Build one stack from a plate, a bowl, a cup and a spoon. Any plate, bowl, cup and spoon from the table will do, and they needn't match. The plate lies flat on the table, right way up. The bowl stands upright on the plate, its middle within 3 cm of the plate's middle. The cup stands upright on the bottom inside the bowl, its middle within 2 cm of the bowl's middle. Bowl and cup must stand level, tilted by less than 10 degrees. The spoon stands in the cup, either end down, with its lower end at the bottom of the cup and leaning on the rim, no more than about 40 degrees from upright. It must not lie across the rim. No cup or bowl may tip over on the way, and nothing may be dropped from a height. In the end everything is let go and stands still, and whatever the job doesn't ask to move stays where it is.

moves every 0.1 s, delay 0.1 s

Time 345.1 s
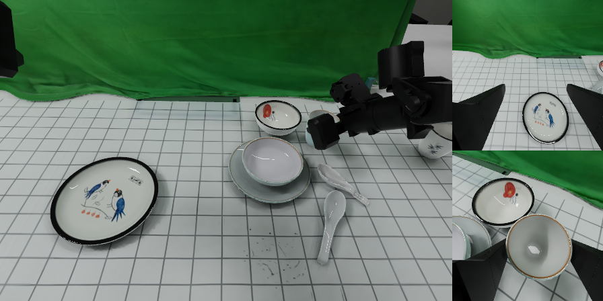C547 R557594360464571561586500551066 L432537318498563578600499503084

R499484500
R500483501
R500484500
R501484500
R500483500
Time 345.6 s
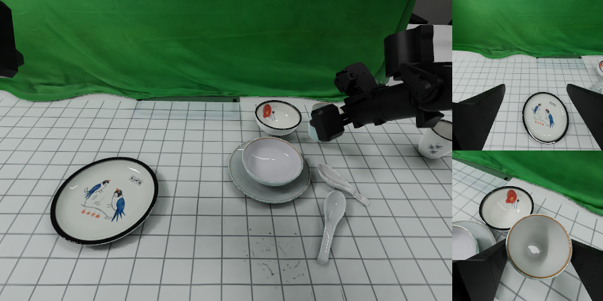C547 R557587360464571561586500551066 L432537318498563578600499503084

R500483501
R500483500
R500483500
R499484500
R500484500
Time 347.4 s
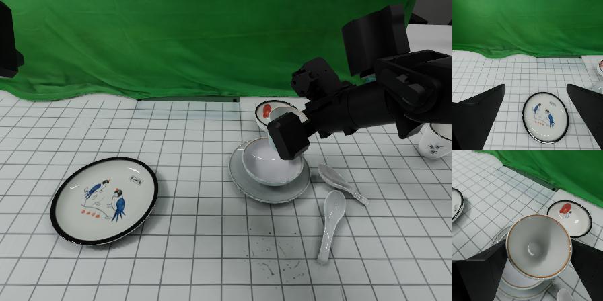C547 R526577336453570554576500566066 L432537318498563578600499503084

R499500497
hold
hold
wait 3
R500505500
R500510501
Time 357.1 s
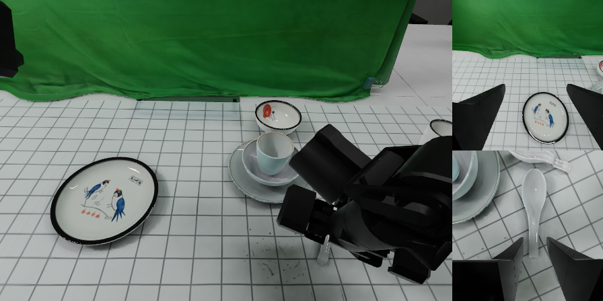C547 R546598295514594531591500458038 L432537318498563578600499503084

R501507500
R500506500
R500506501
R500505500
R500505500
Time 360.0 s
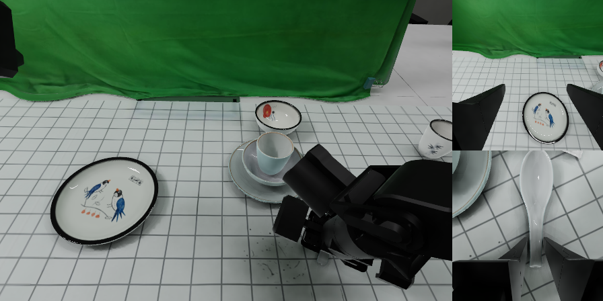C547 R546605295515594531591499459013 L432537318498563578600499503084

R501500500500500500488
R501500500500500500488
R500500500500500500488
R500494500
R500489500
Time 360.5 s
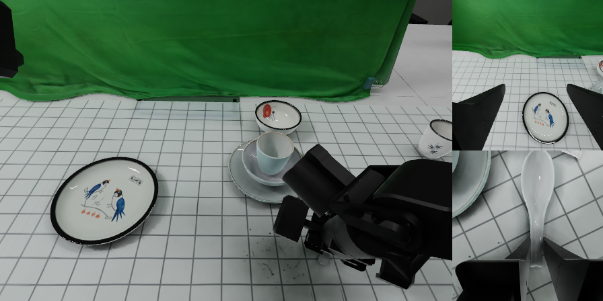C547 R547605295515594531591499458013 L432537318498563578600499503084

R500485500
R500486500
R500486500
R500486500
R501486500
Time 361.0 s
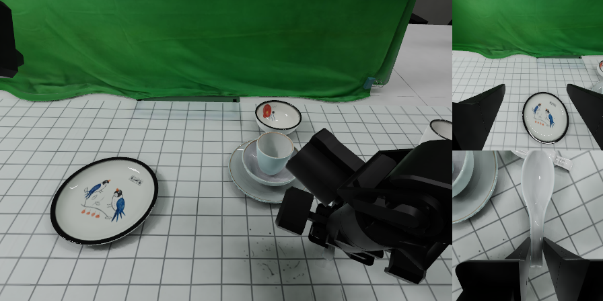C547 R547598295515594531591499458013 L432537318498563578600499503084

R500485500
R500491500
R500496500
R500499500
hold
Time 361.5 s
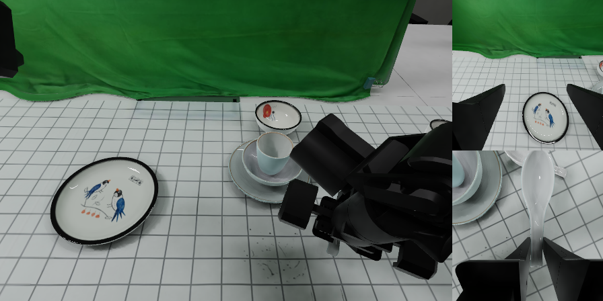C547 R547594295515594531591499458013 L432537318498563578600499503084

R499499501501501501490
R498498503501503503490
R495497506502507506490
R492496508503511509490
R490494511503514511490
R488491514504516514490
R486489517504518516490
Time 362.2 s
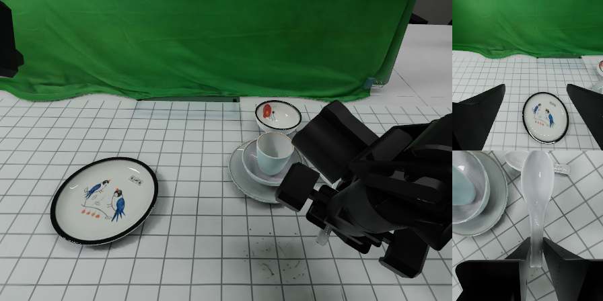C547 R543592300507594533580515442013 L432537318498563578600499503084

R484487519504521518490
R484484521504523521490
R484483522503524522490
R483480524503524524490
R484478525502524525490
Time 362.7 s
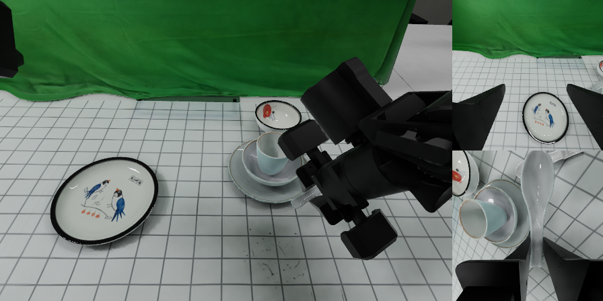C547 R535584311489591541541542419013 L432537318498563578600499503084

R483476525501524526490
R485473526501524527490
R487472526500524528490
R488471525499522528490
R490469524498521527490
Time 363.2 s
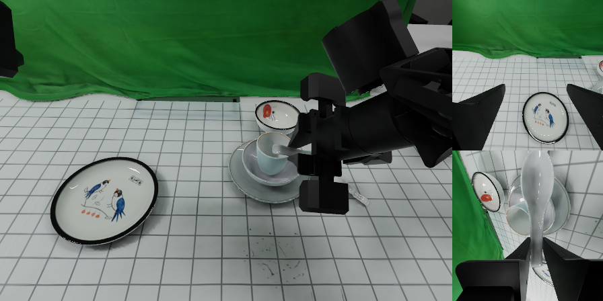C547 R528572324469580551483548414013 L432537318498563578600499503084

R490469522497519527490
R492469521497517526490
R493471519497515526490
R495470518497514524490
R495472516496512522490
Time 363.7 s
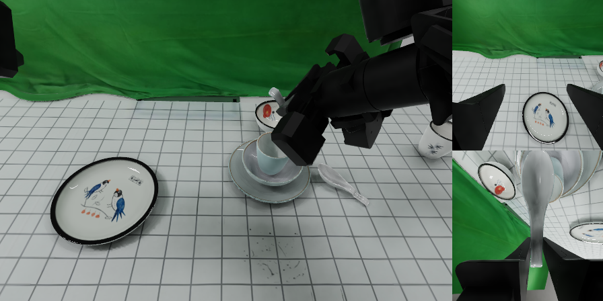C547 R524557334453565560440527424013 L432537318498563578600499503084

R497474514496510520490
R498478511497508518490
R498480509497506515490
R499485507497505512490
R499487505499503509490
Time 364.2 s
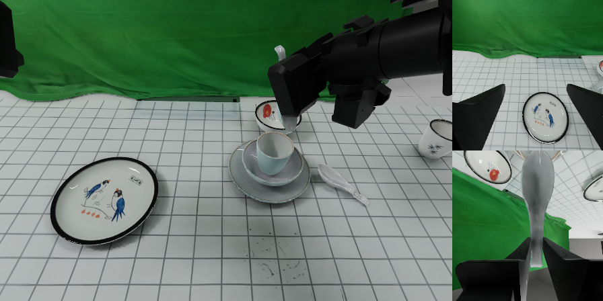C547 R522547340445554564426503433013 L432537318498563578600499503084

R500494503499502505490
R500497501
hold
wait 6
R500505500
R500511501
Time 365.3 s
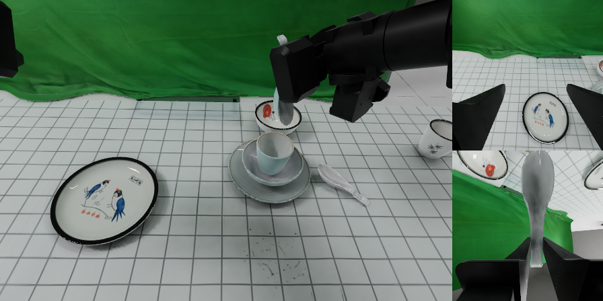C547 R522546341444552565424499435013 L432537318498563578600499503084

R500514501
R499514500
R500513500
R499514500
R500515501
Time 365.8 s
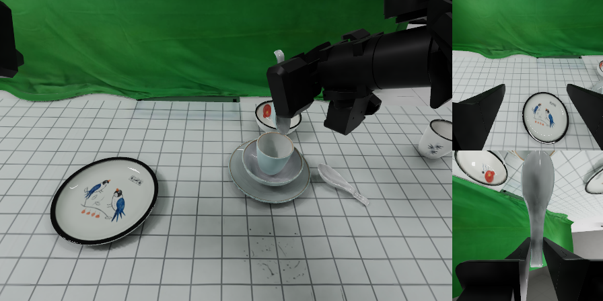C547 R522552341444552565424499435013 L432537318498563578600499503084

R499515500
R500514500
R500514500
R500513500
R500514501
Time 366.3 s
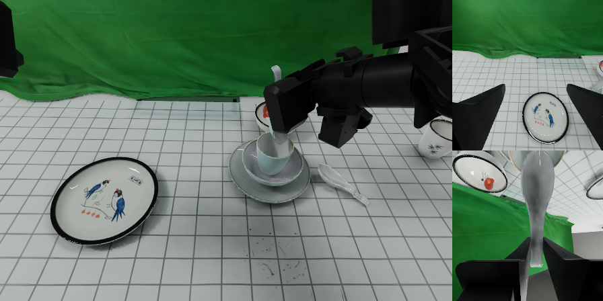C547 R523559341444552565424499435013 L432537318498563578600499503084

R499514500
R499514499
R500514500
R500513500
R500509500
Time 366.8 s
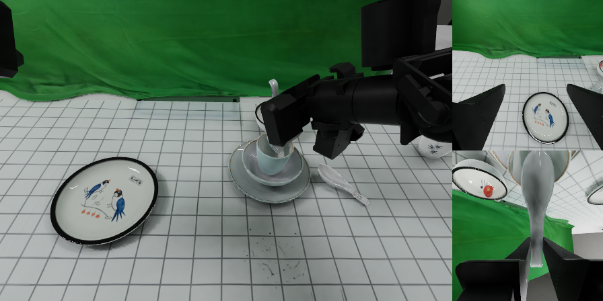C547 R523565341444552565424499435013 L432537318498563578600499503084

R500508500
R500509500
R500508500
R500508500
R499508500
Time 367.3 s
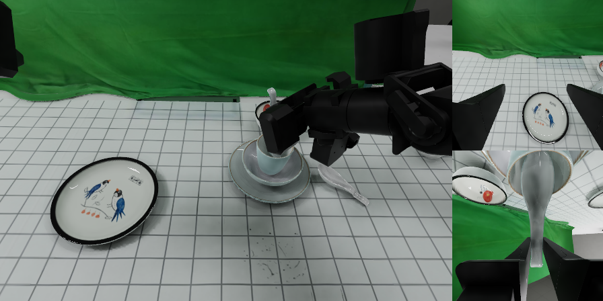C547 R523568341444552565424499435013 L432537318498563578600499503084

R500507500
R499506500
R500506500
R500506500
R500506500
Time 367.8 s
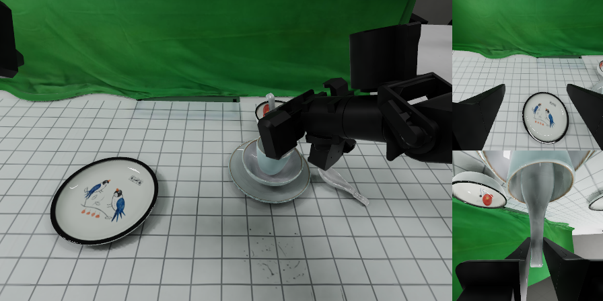C547 R522571341444552565424499435013 L432537318498563578600499503084

R499506499
R500506500
R500504500
R500503500
R499504499
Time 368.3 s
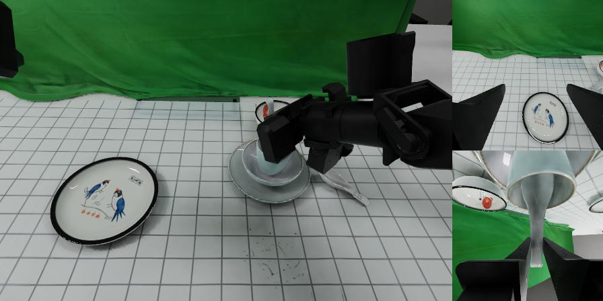C547 R522573341444552565424499435013 L432537318498563578600499503084

R500506500
R500506500
R500505500
R500504499
R500504499
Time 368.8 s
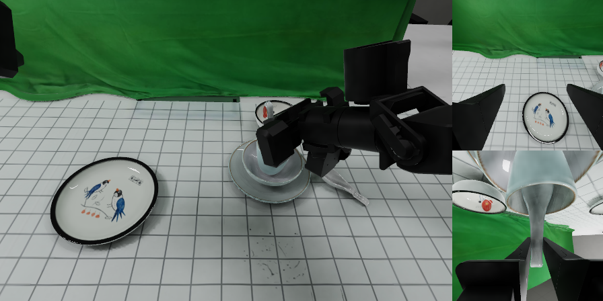C547 R522575341444552565424499435013 L432537318498563578600499503084

hold
hold
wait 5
R500500500501500501540
R500498501501500501540
R501495498500500500540
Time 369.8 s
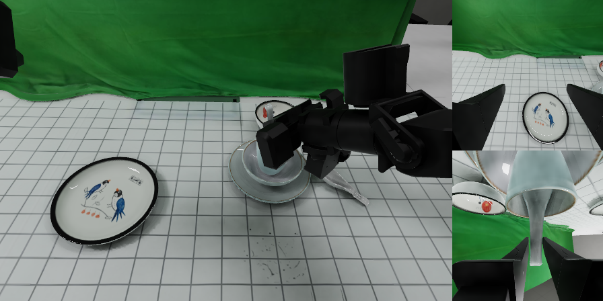C547 R522576341444551565424499435039 L432537318498563578600499503084

R503489496500500500540
R504488496500500500528
R504488496500500500517
R503488495
R503488495
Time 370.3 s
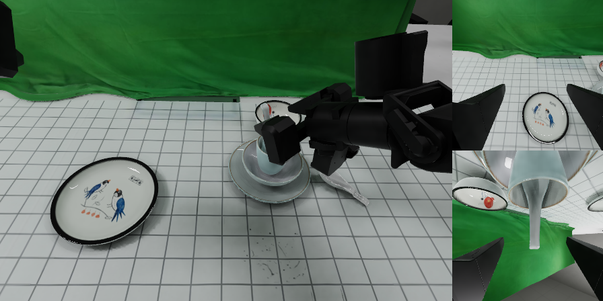C547 R524570339444551565424499435085 L432537318498563578600499503084

R504487496
R504487496
R503488495
R503488495
R503487495
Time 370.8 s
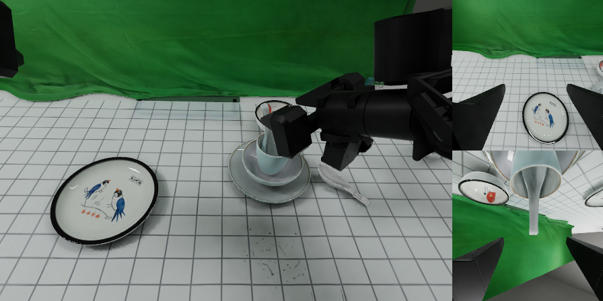C547 R526565337444551565424499435085 L432537318498563578600499503084

R503487495
R503488495
R504487496
R503488495
R503488495
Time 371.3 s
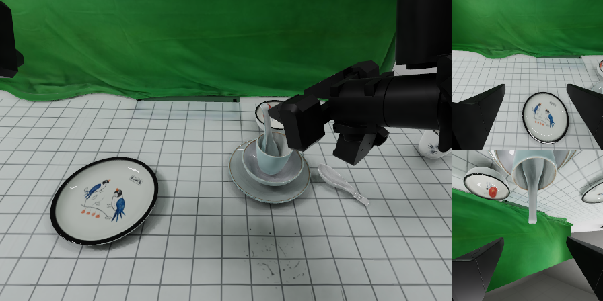C547 R528558335444551565424499436085 L432537318498563578600499503084

R502492497
R500497499
hold
hold
hold
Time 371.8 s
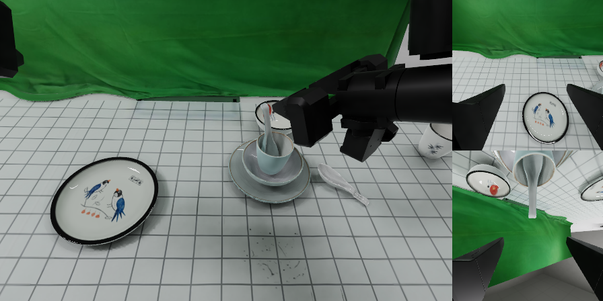C547 R528556334444551565424499435085 L432537318498563578600499503084

hold
hold
hold
hold
hold
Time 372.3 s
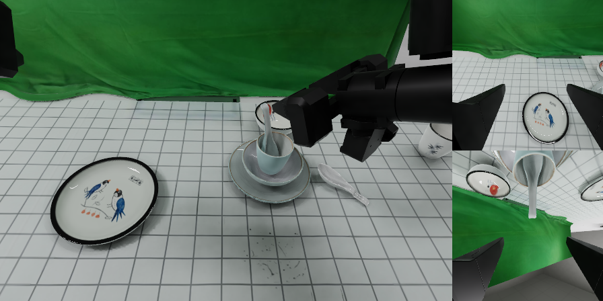C547 R528556334444551565424499435085 L432537318498563578600499503084

hold
hold
hold
hold
hold
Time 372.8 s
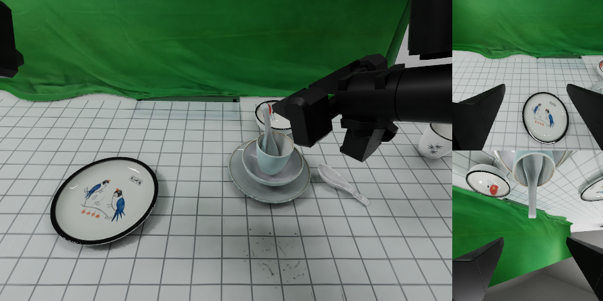C547 R528556334444551565424499435085 L432537318498563578600499503084

done
